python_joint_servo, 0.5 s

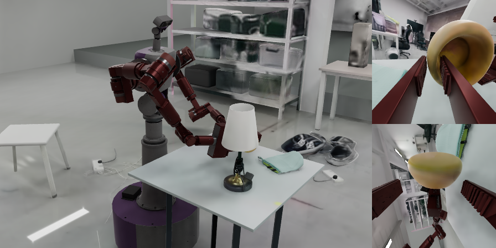R joints 17 56 -58 -105 -75 41 -98, 557 -206 156, 55 80 -22, -19 -14 -97, 91. L joints 51 93 -31 -67 23 -2 -64, 619 -132 125, 57 -82 -1, -79 -56 24, 19. Base. Camera 909 -1852 848, -33 88 -34, 93 36 0
right.servo_j([0.289, 0.975, -1.009, -1.838, -1.308, 0.709, -1.713])
right.gripper.move(0.091)
left.servo_j([0.882, 1.628, -0.547, -1.164, 0.405, -0.031, -1.117])
left.gripper.move(0.019)
base.move(0.000, 0.000, 0.000)

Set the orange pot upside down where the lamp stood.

right.servo_j([0.236, 1.030, -0.955, -1.820, -1.220, 0.713, -1.808])
right.gripper.move(0.092)
left.gripper.move(0.000)
